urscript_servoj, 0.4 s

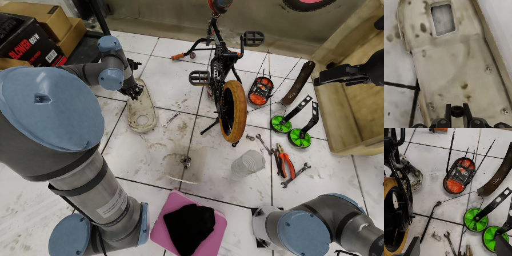R joints -72 -53 -111 -78 83 15, 373 -386 423, 48 2 -87, 1 -100 -2, 88. L joints -81 -113 -103 -54 90 10, 599 291 57, 0 0 -100, -2 -100 0, 17. Camera 67 7 743, 45 -3 -89, -1 -100 3
servoj([-1.2577, -0.9310, -1.9345, -1.3566, 1.4422, 0.2627]) # right
rq_move(0) # right
servoj([-1.4124, -1.9698, -1.7934, -0.9479, 1.5717, 0.1768]) # left
rq_move(206) # left

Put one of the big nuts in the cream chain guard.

servoj([-1.4098, -1.9861, -1.8020, -0.9259, 1.5720, 0.1791]) # left
rq_move(254) # left
